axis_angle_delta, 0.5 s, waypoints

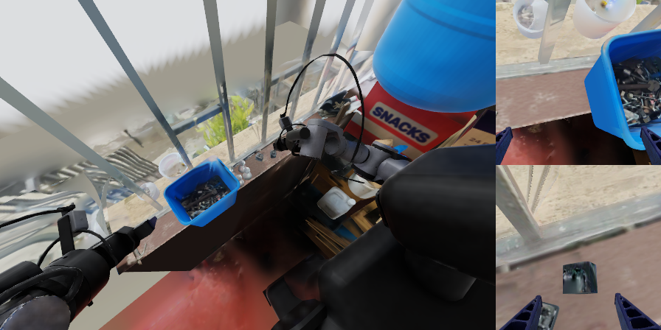R 523 -151 65, 64 -10 -76, -16 -99 0, 58. L 391 448 244, 59 -28 -76, -7 -95 29, 103. Camera 157 239 733, 44 -26 -86, -51 -86 -1

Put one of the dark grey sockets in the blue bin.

right position: 1.9 -0.6 -3.3; rotation: -0.67 -0.60 -0.43 0.1; gripper: 5.8
left position: 0.0 0.0 0.0; rotation: 0.63 -0.75 0.18 0.1
